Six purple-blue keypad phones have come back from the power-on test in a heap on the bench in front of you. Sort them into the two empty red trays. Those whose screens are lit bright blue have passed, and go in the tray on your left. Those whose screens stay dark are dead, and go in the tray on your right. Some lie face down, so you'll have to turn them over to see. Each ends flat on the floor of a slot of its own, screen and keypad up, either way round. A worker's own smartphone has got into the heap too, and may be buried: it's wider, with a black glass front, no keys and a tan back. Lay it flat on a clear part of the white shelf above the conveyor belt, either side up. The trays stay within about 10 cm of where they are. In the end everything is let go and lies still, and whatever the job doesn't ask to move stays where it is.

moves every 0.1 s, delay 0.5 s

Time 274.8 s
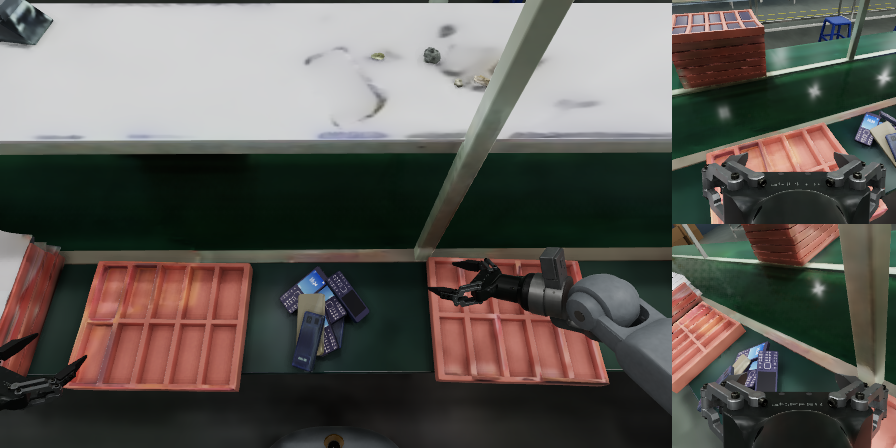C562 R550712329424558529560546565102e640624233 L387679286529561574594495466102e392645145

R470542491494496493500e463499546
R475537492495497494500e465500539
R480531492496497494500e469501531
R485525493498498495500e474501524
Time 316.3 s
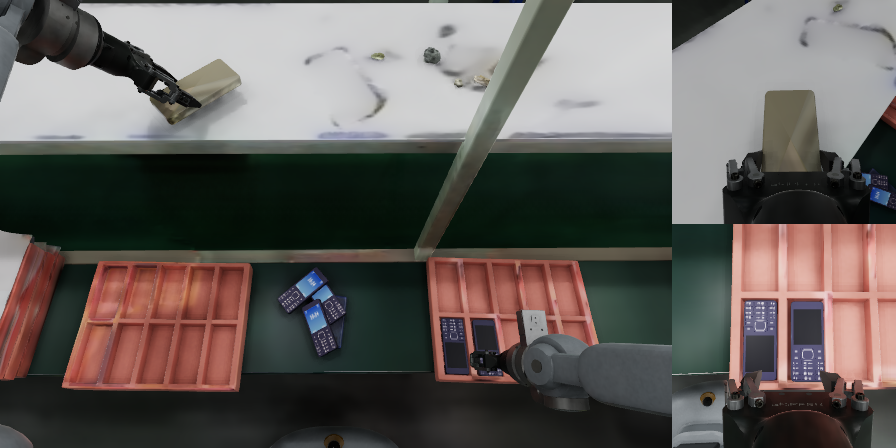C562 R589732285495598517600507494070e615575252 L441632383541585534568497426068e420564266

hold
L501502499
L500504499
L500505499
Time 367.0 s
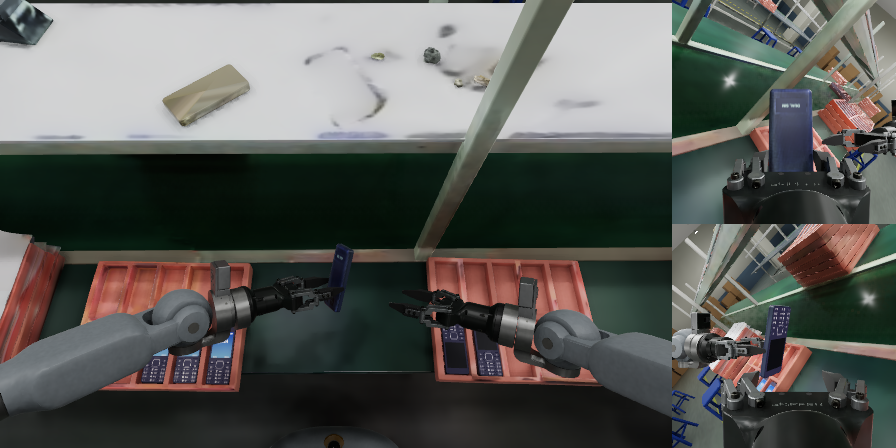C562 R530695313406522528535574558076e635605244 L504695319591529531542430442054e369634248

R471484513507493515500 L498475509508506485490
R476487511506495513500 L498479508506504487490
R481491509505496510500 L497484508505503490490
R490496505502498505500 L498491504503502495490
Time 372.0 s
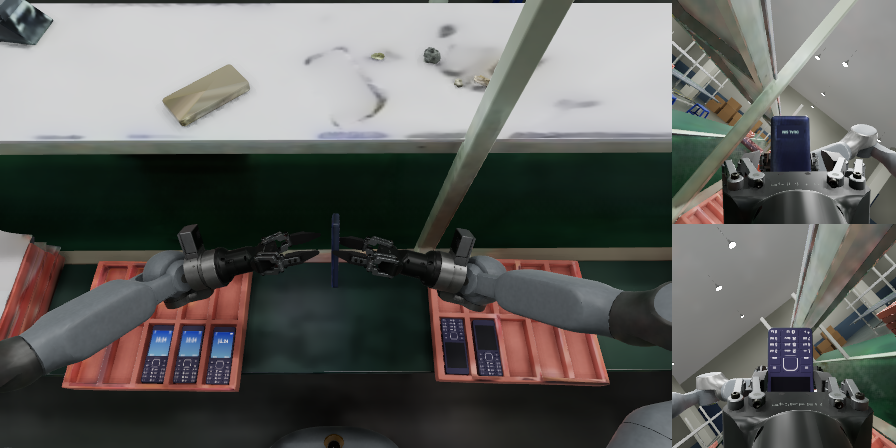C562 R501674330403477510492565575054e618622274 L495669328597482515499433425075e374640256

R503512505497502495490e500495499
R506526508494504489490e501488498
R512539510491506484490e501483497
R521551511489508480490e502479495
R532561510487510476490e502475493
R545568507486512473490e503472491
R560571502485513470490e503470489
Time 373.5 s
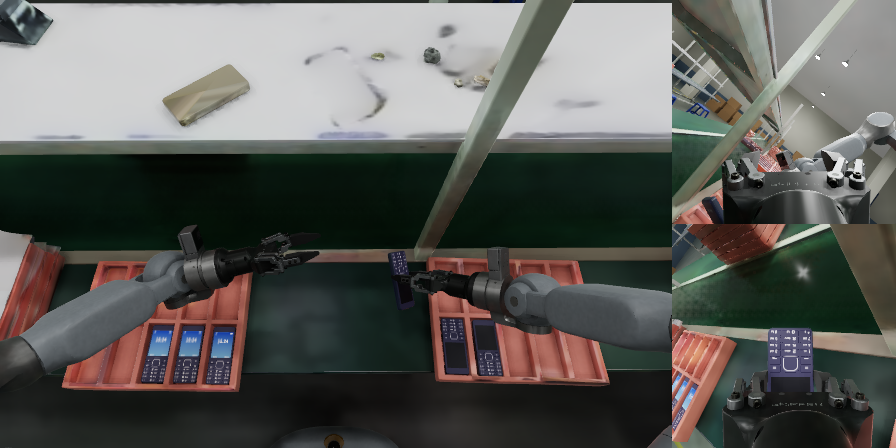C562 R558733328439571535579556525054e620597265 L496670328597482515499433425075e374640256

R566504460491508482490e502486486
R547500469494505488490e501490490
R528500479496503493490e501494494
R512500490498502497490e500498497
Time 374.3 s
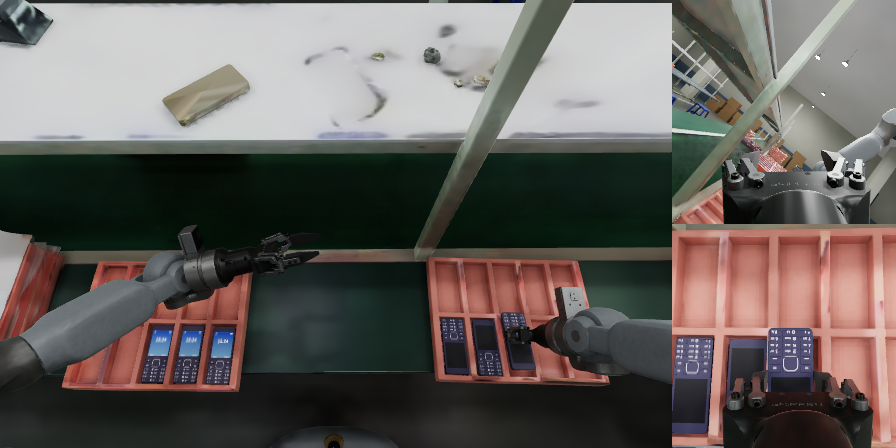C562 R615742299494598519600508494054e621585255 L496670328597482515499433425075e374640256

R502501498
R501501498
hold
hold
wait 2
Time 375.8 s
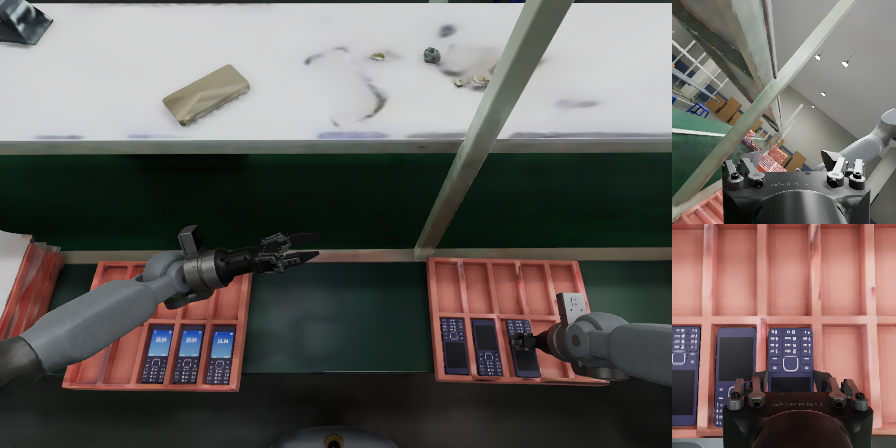C562 R615746297495598517600507494054e621586256 L495670328597482515499433425075e374640256

R499500503501500501514
R499499503501500501510
R499499502501500500509
R500499502
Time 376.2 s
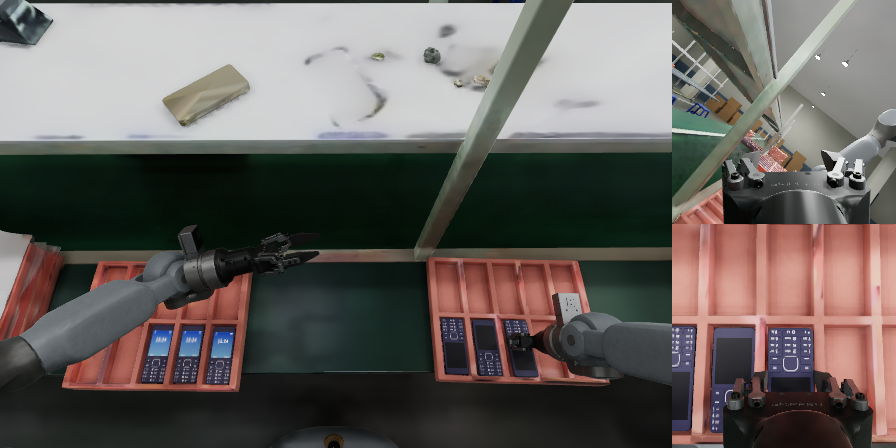C562 R615747298495598517600506494054e621588257 L495670328597482515499433425075e374640256

hold
hold
hold
hold
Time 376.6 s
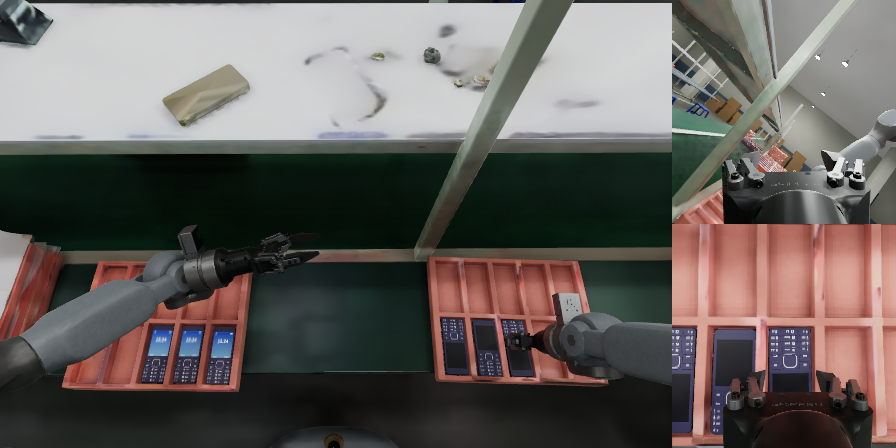C562 R615748298494598518600507494062e621588257 L495670328597482515499433425075e374640256

hold
R499492499500500500508
R498483498500500500508
R493477490499500500506
R488475483
R484473477
R482471475
R488482483
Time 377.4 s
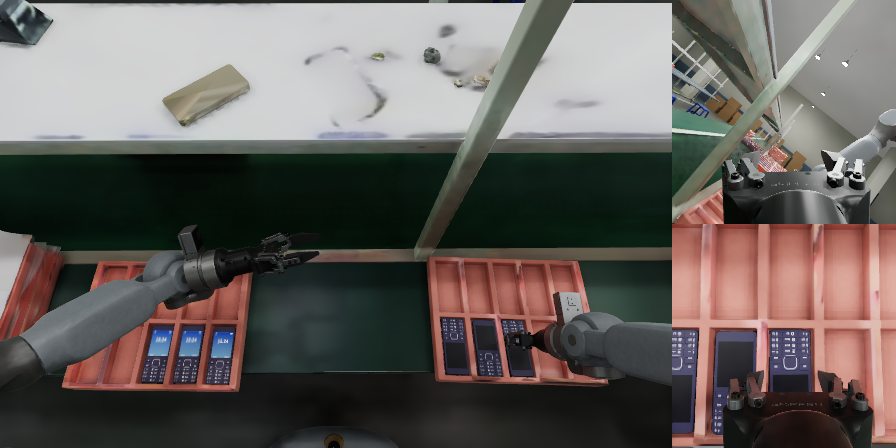C562 R615744298495598518600507494069e621585255 L495670328597482515499433425075e374640256

R496494493
R502500498
hold
hold
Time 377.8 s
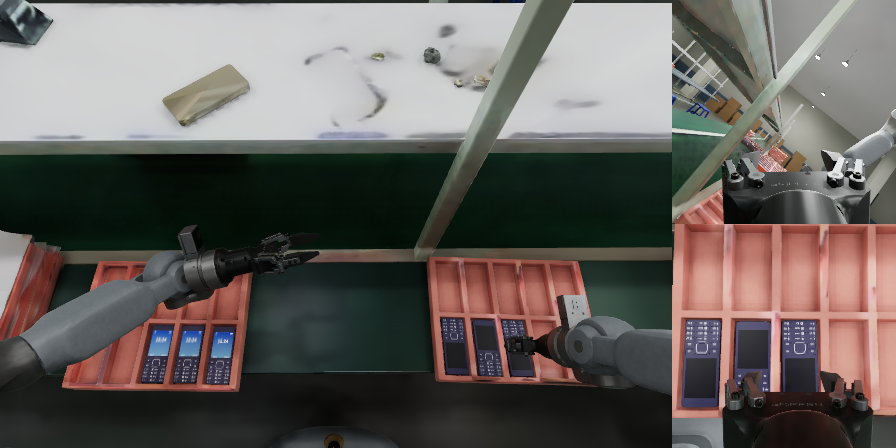C562 R609733291494598518600507494070e618577250 L495670328597482515499433425075e374640256

hold
hold
hold
hold
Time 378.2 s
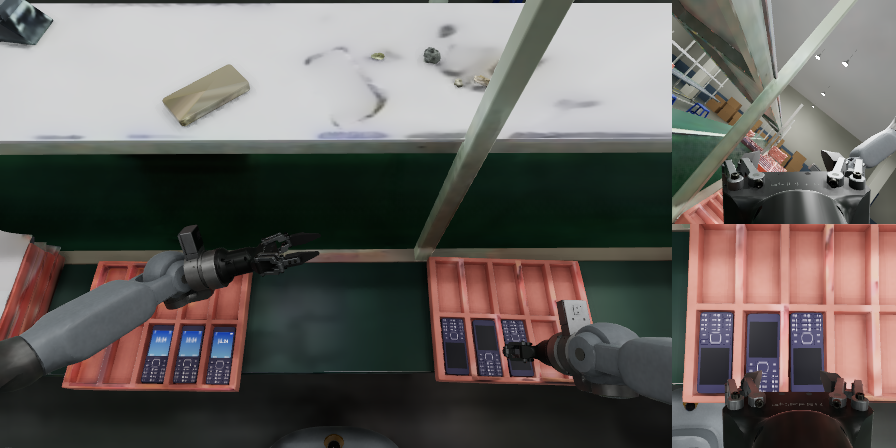C562 R607732290494598518600507494070e617574247 L495670328597482515499433425075e374640256

hold
hold
hold
hold
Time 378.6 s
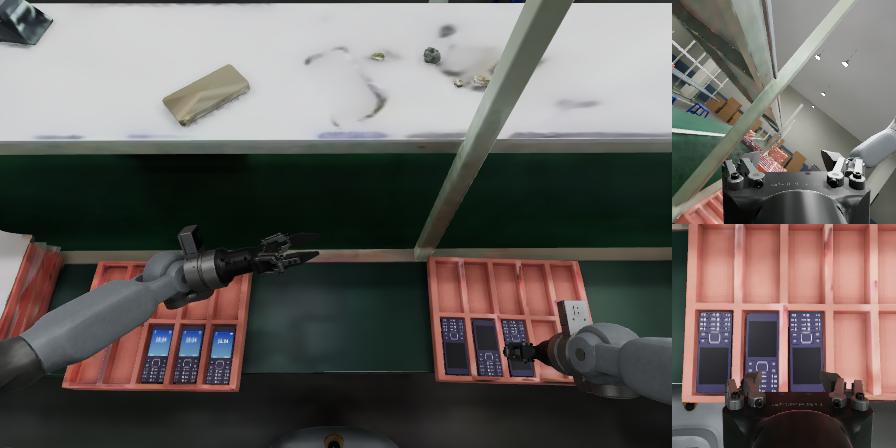C562 R608732289494598517600507494070e617574247 L495670328597482515499433425075e374640256

hold
hold
hold
hold
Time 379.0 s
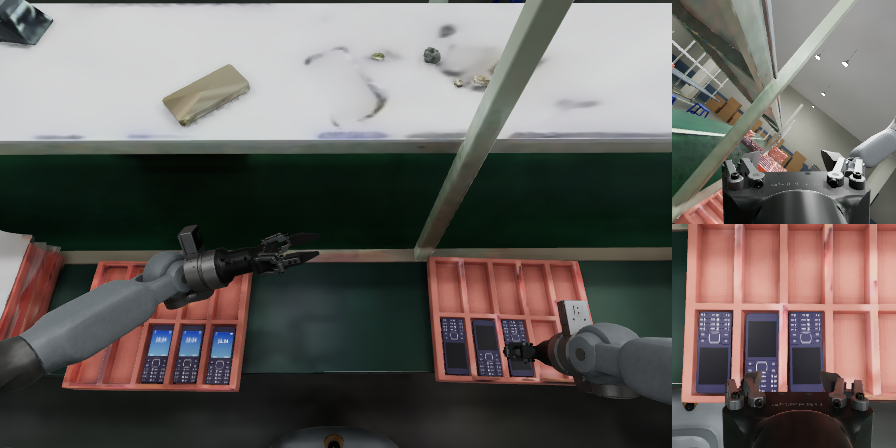C562 R608732289494598517600507494070e617574247 L495670328597482515499433425075e374640256

done
